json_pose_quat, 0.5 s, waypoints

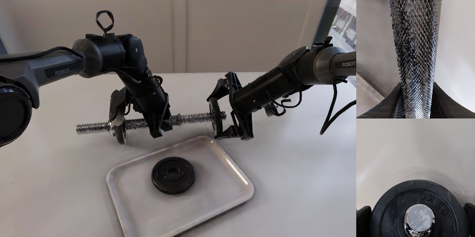R 496 -105 49, 29 61 -74, -88 -14 -46, 94. L 483 19 48, 23 -32 -92, 97 8 22, 25. Camera -2 -16 460, 77 1 -64, 0 -100 -2
{"right": {"position": [0.496, -0.105, 0.049], "rotation": [0.357, -0.751, 0.552, 0.070], "gripper": 0.094}, "left": {"position": [0.483, 0.019, 0.048], "rotation": [0.197, 0.678, 0.707, -0.035], "gripper": 0.025}}

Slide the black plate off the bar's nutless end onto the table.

{"right": {"position": [0.505, -0.136, 0.067], "rotation": [0.390, -0.745, 0.540, 0.039], "gripper": 0.070}, "left": {"position": [0.485, 0.020, 0.049], "rotation": [0.202, 0.676, 0.708, -0.032], "gripper": 0.000}}
